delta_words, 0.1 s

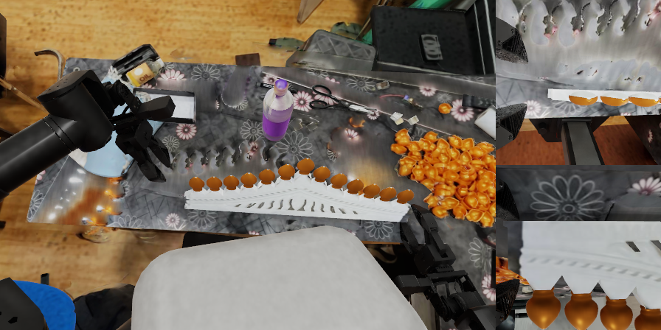R 449 862 77, -11 49 86, 3 -87 50, 71. L -221 797 181, 34 82 -46, -4 -48 -88, 48. Camera 903, 0 97 25, 100 0 0

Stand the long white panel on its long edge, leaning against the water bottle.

R right 0 tipaway 0 close 41 L right 63 down 66 near 60 tipnear 1 cw 1 tipright 1 open 1
